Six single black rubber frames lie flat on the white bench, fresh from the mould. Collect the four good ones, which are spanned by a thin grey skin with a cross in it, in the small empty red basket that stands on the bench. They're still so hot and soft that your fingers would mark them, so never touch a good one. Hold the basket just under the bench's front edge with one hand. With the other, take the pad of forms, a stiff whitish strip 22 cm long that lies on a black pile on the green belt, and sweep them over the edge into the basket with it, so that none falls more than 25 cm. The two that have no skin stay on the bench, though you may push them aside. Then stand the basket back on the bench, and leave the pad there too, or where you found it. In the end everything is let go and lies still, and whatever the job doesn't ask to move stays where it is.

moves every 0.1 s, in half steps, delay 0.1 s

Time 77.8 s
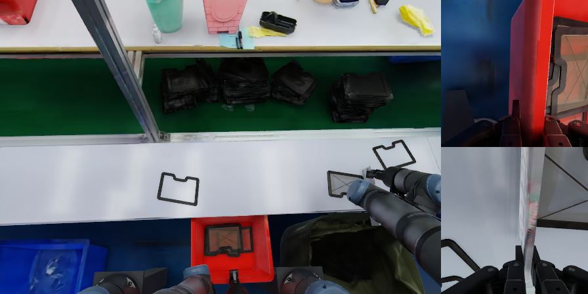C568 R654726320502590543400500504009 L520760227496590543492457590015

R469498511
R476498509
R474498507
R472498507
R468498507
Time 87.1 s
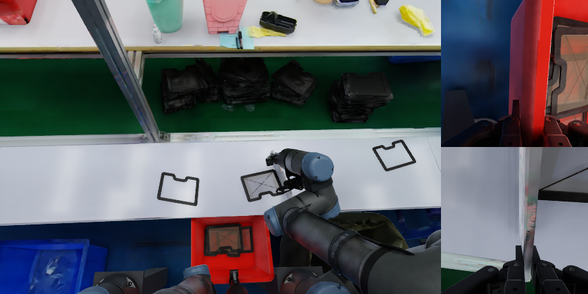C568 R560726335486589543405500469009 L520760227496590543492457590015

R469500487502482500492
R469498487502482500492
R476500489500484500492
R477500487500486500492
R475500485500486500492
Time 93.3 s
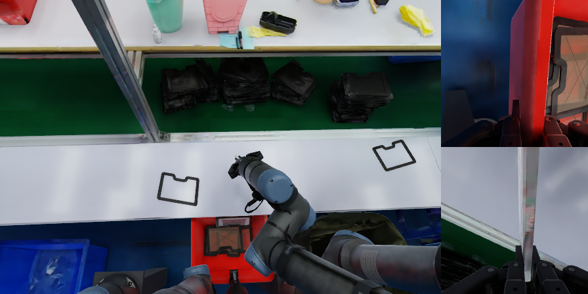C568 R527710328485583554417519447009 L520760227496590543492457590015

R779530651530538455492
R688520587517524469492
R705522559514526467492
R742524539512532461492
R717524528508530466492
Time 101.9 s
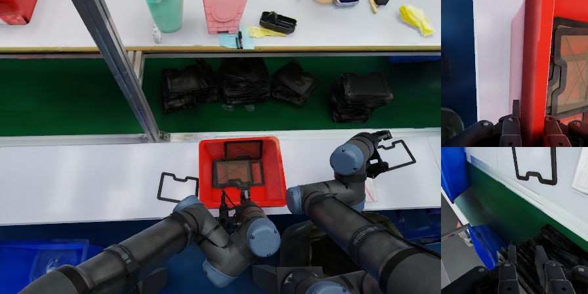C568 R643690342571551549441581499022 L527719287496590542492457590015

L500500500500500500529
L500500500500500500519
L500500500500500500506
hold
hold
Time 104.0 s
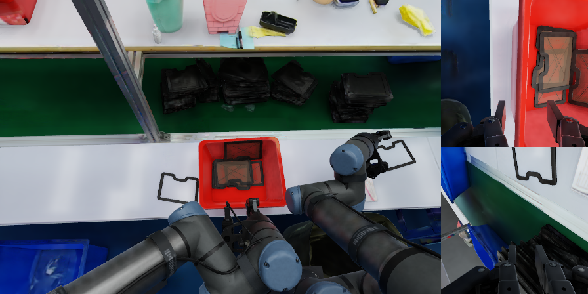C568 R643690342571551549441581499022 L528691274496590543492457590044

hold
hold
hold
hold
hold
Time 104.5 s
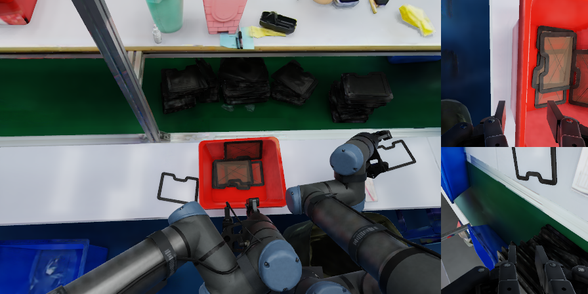C568 R643690342571551549441581499022 L528691274496590542492457590044

hold
hold
hold
hold
hold
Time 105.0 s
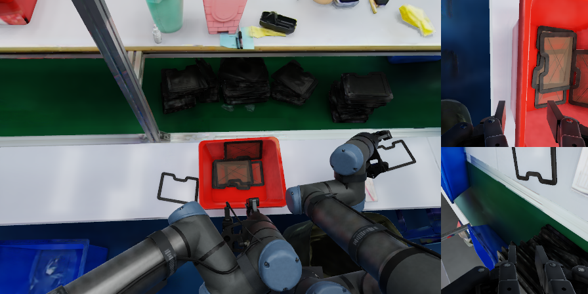C568 R643690342571551549441581499022 L528691274496590542492457590044

done
